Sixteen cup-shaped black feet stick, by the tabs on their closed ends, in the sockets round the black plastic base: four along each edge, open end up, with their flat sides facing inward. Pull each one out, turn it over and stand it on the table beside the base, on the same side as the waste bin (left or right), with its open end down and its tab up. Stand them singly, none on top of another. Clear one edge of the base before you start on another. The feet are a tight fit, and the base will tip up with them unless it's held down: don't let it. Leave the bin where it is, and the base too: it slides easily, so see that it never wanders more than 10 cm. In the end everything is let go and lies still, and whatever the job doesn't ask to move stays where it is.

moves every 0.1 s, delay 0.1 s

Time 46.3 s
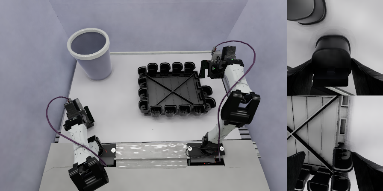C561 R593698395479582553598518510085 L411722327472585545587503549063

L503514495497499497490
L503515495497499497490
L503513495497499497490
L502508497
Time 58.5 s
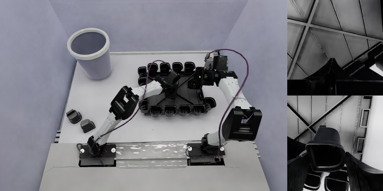C561 R577697384473575561596524513061 L549725374551580530585457470004

R440452515535486522490 L459421513478485463540
R441450513535485522490 L461428507476488462540
R442450510533484522490 L463432500474492461540
R444448508532483522490 L462431498473494460529
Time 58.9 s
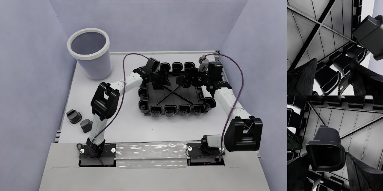C561 R560692385453552571588538530061 L533704382569566530570428497067

R445447506531482521490 L461428498473497459508
R446447503531481521490 L460425498474499458500
R447449501529480520490 L465432498476502461500
R448455500527480519490 L469441496478504465500
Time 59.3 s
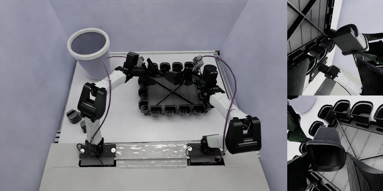C561 R545684386434526571573545551061 L519688387586544527538411524085

R455466500522482515490 L484459493483506473500
R460472498518485512490 L494474489487507480500
R471476497514489509490 L501483487492507487500
R480478497512493506490 L503490488495507492500
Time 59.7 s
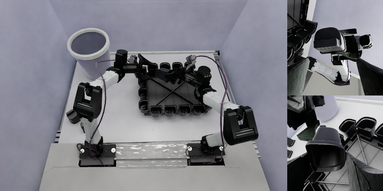C561 R531680387421507561557547567061 L513678390594525524515409538085

R489480498510496504490 L504496490496505495500
R494482498508498503490 L506500491497505497500
R495484499507498502490 L511503492497505498500
R496486499507499502490 L516506493497505499500
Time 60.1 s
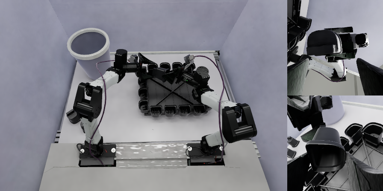C561 R529678386419503559553546571061 L513675389595521522512408538085

R496486499507499502490 L520508494497504499500
R496486499507499502490 L521508498497503499500
R497489499506499501490 L519505501
R498492500504500501490 L515501504
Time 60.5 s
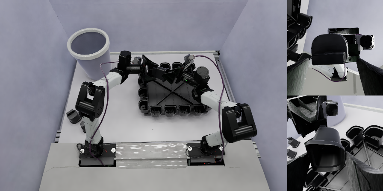C561 R528676386419500558552544573061 L518678387596522519513410541085

R500495500 L510499504
R500497500 L506498503
L504499502
L504499501
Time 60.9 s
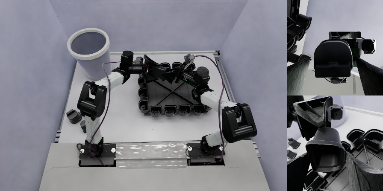C561 R527674386418498558551543574061 L521678388596522519512410541085

L504499501
L504500501
L503500500
L502501499
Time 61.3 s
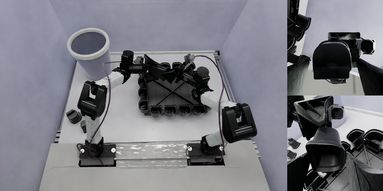C561 R527674386418498558551543574061 L521678388596521519512409541085

hold
hold
hold
L501499499500501500460
L502500499500501500460
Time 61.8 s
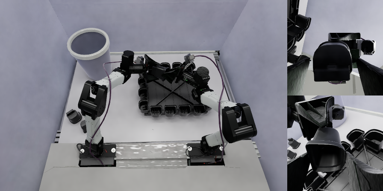C561 R527674386418498558551543574061 L522678389596521519512409541080

L501500498500501500460
L500500498500501500460
L500500498500501500460
L500500498500501500460
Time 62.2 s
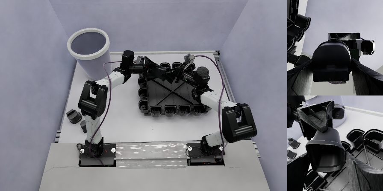C561 R527675386418498558552543574061 L522678389596521519512409541062

R501500499500499500526 L500500498
R501500499500499500526 L500500498
R503500496499499500524 L497501499
R506501494499499500500 L493503501500502501490
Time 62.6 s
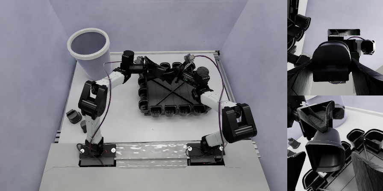C561 R527674386418498558551543574085 L522678389596521519512409541062

R520511490494502496500 L484507508506497507490
R533525486488506492500 L475512516511493513490
R551541482481512485500 L466507517522488522490
R561552479477516480500 L459499516531484530490
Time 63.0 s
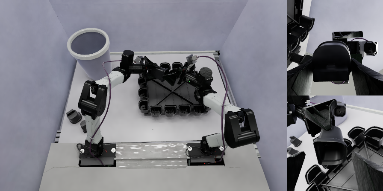C561 R530673383418499557551543574086 L521679388596523518515409538062

R566560476473518476500 L452492512538484537490
R569567474470519474500 L447486509542486541490
R573571472466520471500 L438496514542489545490
R576567470465519470500 L430513518538490549490
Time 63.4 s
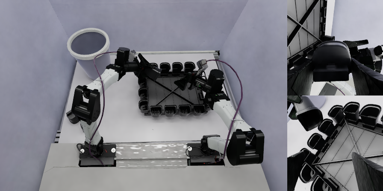C561 R548680377430521568570542558086 L511680392583541537538409515062

R579556468464518468500 L422533522532491552490
R581547465464516467500 L417543524528492553490
R581543462461514466500 L414549523523495552490
R582545460457513466500 L413554520520496551490
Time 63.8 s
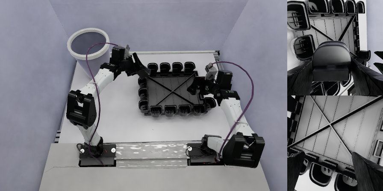C561 R573694371460561568591530527086 L492686398557556560576436489062

R577544462456511469500 L413558520516498548490
R572539465458509473500 L415560521514499546490
R554533473467506480500 L422560523511500541490
R539528480474503486500 L428564524509499536490
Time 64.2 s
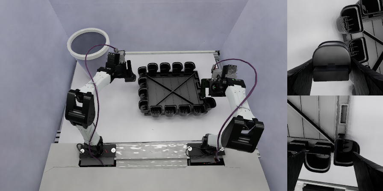C561 R594705365488589544599510507086 L471703403532566568595474482062

R522520484483501491500 L445562515504499527490
R514512489488500495500 L459556507502498519490
R510506491492500497500 L474536502501498512490
R507504493494500498500 L482520501502498508490
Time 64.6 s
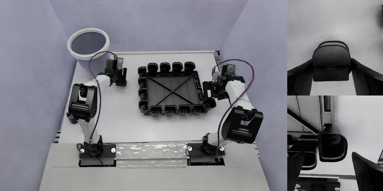C561 R600710362496595532600502505086 L458722406517572568598496480062

R507505494494500498500 L485509501503498505490
R506505494495500499500 L486506500502497504490
R506505494495500499500 L486508497501497504490
R505504495495500499500 L485508496500497504490
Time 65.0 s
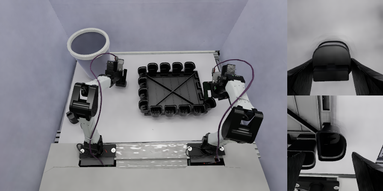C561 R600710362497595530600502505086 L458724407516570569598498479062

R504503496496500499500 L485508496499496504490
R502501498 L485509495499496504490
L487507496499497504490
L491504497499498503490
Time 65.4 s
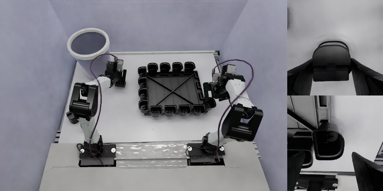C561 R601711361498596527600501505086 L456725407514571569598500480062

L496500499
L499498500
hold
hold
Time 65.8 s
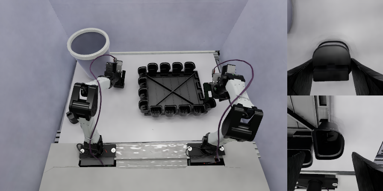C561 R601711360498596526600501506086 L454726406511571569598502482062

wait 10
L501502500
L501506500
L501505500501500499519
L500505500501500499519
L500503498499500500518
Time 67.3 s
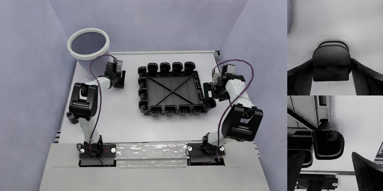C561 R601711360498596526600501506086 L454726406511571569598502482070

L499501495
L498488489497499500500
L497476483495499500500
L509460477495499498500
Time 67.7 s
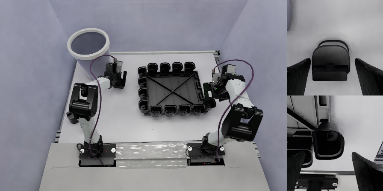C561 R601711360498596526600501506086 L454726405511573568598502482080

L521447477495500496500
L547447479495501494500
L569454478494503493500
L583470473491504492460
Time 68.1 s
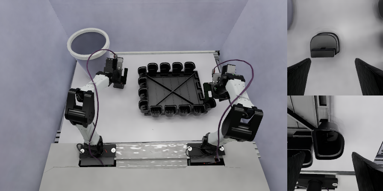C561 R601711360498596526600501506086 L457713400513574566598500481080

L585482469489504493460
L581491470488502493460
L581500473487501494460
L581511474486501495464
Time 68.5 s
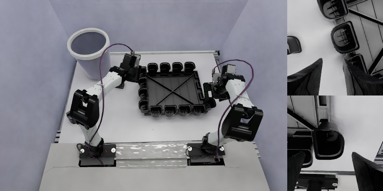C561 R601711360498596526600501506086 L489701392528575560595489469027

L582518473486501496482
L582522473486502496500
L581524473487502495500
L580529474488502495500
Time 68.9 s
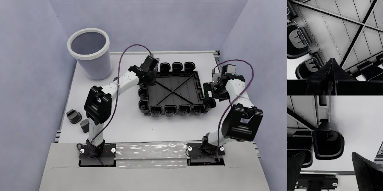C561 R601711360498596526600501506086 L517703385536579550591481464000

L580534474488503495500
L578542476488504494500
L575547478489505494500
L555549484490503496500
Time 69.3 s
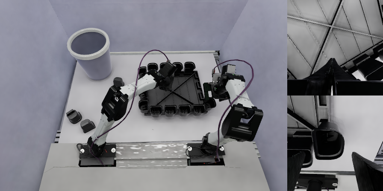C561 R601711360498596526600501506086 L542712379543580541588473461000

L539546491493502497500
L522533497495500497500
L514520501498499497500
L512508503499499496500
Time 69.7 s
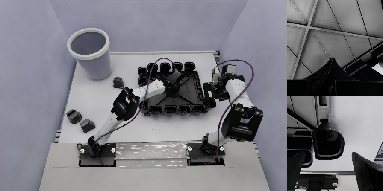C561 R601711360498596526600501506086 L551725374543584533587471460000

L510505503500499497500
L509506501
L508506501
L508506501
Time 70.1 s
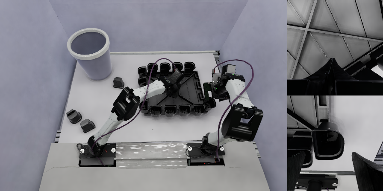C561 R601711360498596526600501506086 L552726375544583534587470460000

L507506502
L507506501
L504505501
L503502500
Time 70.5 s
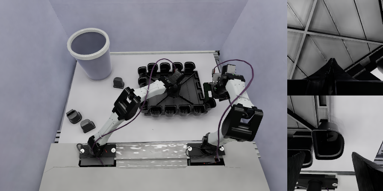C561 R601711360498596526600501506086 L553727375545583534587469461000

hold
L501497500
hold
hold
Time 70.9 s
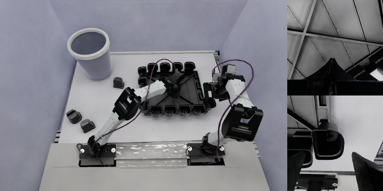C561 R601711360498596526600501506086 L554728376545582534587468461000

hold
R500504501 L500507499
R500509501 L502514499
R500514502 L501520499
R499520500 L499527498
R498526497 L496531495498500503500
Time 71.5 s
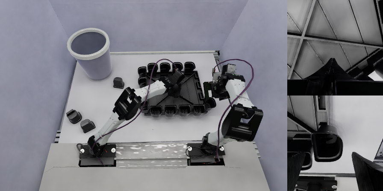C561 R602711362498596529600500506086 L555727377547581535586467461000

R497530495496501501500 L493533493497500504500
R497530495496501502500 L491531492496500505500
R497529496496501502500 L489529491496500506500
R497525496497500501500 L488528490495500507500
